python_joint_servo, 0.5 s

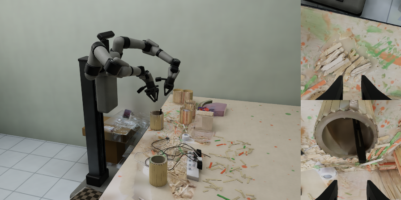R joints -72 37 -85 -128 -46 5 -76, 338 29 207, 33 -2 -94, 10 99 1, 27. L joints -66 57 -71 -88 -8 -53 -78, 359 209 196, -29 -8 -95, -28 96 1, 17. Camera 909 -1657 857, -32 88 -34, 94 34 0
right.servo_j([-1.252, 0.646, -1.489, -2.227, -0.802, 0.095, -1.332])
right.gripper.move(0.027)
left.servo_j([-1.153, 1.002, -1.231, -1.542, -0.132, -0.932, -1.368])
left.gripper.move(0.017)

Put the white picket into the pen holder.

right.servo_j([-1.250, 0.670, -1.414, -2.182, -0.672, -0.010, -1.332])
right.gripper.move(0.028)
left.gripper.move(0.018)
